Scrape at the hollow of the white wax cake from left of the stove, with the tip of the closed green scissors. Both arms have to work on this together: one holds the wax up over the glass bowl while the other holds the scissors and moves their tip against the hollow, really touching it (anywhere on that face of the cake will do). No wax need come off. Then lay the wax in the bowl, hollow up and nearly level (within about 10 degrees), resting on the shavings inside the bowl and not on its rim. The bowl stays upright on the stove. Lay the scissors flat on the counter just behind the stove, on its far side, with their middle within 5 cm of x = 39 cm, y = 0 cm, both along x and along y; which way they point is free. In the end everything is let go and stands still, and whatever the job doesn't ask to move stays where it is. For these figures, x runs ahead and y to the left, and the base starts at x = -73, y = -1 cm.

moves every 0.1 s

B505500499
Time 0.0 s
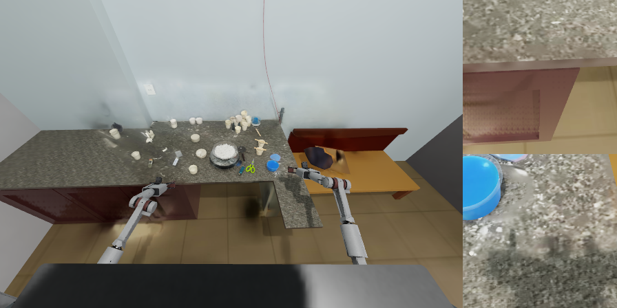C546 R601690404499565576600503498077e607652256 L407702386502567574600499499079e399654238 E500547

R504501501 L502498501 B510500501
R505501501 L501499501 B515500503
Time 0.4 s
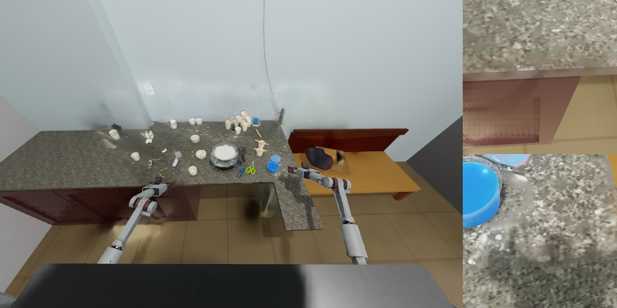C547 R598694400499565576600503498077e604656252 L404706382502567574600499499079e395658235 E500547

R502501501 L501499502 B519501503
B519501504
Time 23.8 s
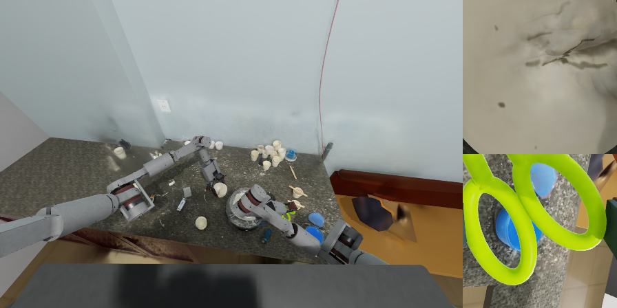C546 R563666321568569526569428510065e583647278 L487697363531590469440493421070e411614318 E500547

R491482516500478486490 L514461495500487500490
R491483516500477485490 L521465491500486500490
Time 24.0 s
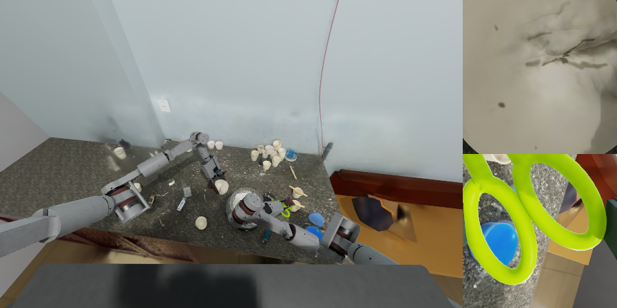C546 R560661325569559541555420524065e584644283 L490686362535590473451493413070e407616316 E500547

R490485516503477487490e508500503 L530477486500486500490
R490486517506477489490e512505494 L537489482500486500490
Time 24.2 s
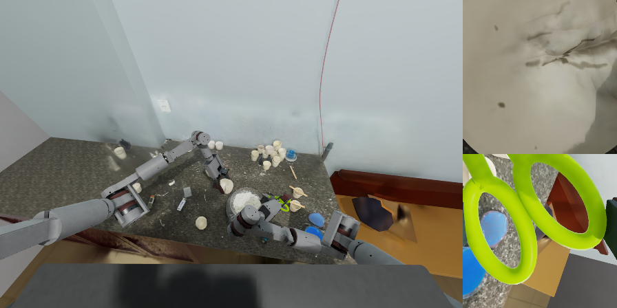C546 R558657330566551555542414530065e587643284 L497681359538590477462493408070e407619314 E500547

R489489514506477489490 L540495479501488499490
R489489515506476489490 L541500478500489499490
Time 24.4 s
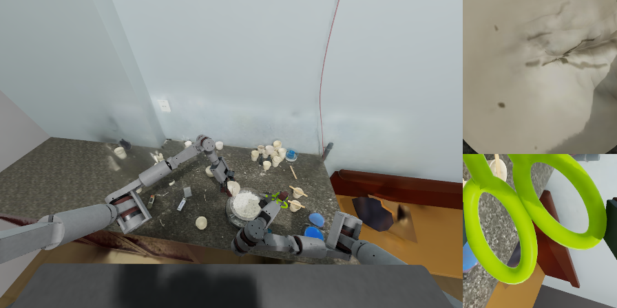C546 R556654333559543568529410533065e591644283 L506680354540590481471493405070e410622311 E500547

R488488515507476489490e527514474 L540502477499488500490
R489489514507477490490e530521458 L540501478500488500490
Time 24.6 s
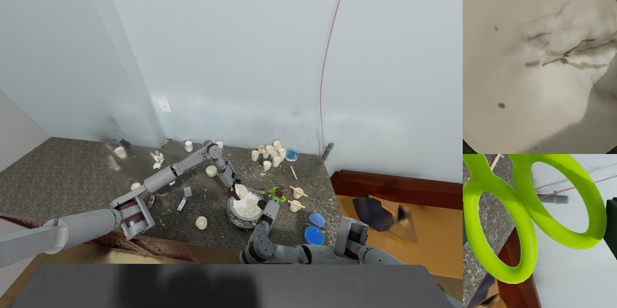C547 R550650333547534581515406531065e595646274 L513679346542590485480493402070e412624304 E500547

R489492513505478490490 L532501482500492500490e522514484
R489492513505477489490 L523501487500495500490e518511487
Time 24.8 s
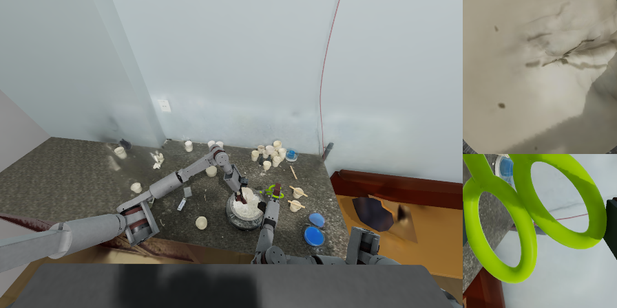C547 R548648335538530587506405530065e600648269 L518680342542590487484493402070e416626302 E500547

R490494512506479490490e543506468 L512500493500497499490
R492500509505481491490e543502469 L503501497
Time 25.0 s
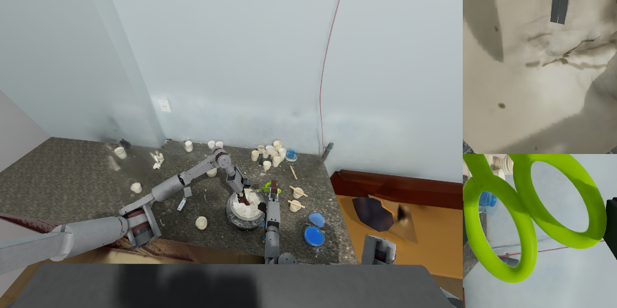C547 R544646338521521596490403523065e612649261 L521679341543589488487493401070e418628300 E500547

R490506505504484493490
R487509505505486495490
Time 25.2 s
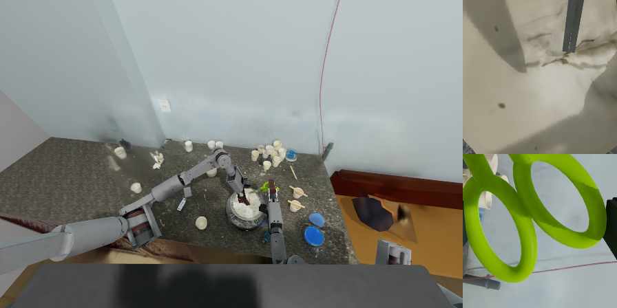C547 R541646340510516598483403518065e619648257 L521679341543589488487493401070e418628300 E500547

R488510503504488496490e522500476
R490511501503490497490e518500478
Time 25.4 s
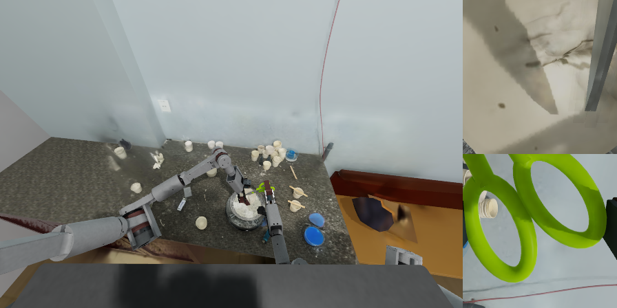C547 R537648340500513599480403513065e623648253 L521679341543589488487493401070e418628300 E500547

R497508500501495498490
R501503500
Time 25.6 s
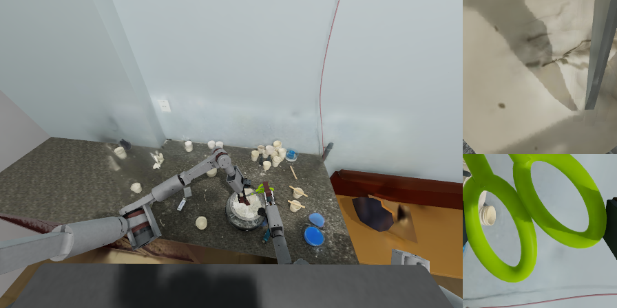C547 R537650340498513599478403512065e625647251 L521679341543589488487493401070e418628300 E500547

hold
hold
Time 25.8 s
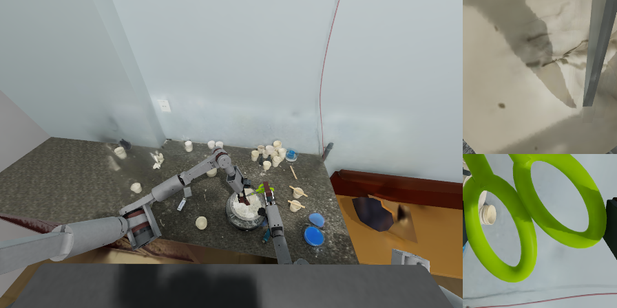C547 R537650340498513599478403512065e625647251 L521679341543589488487493401070e418628300 E500547

hold
R501503501
R502504501
R502504501e498506476
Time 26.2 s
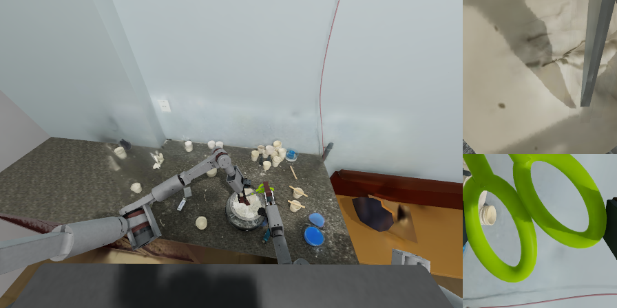C547 R537650341498512599478403512065e625648249 L521679341543589488487493401070e418628300 E500547

R502504501e496508469
R503507499
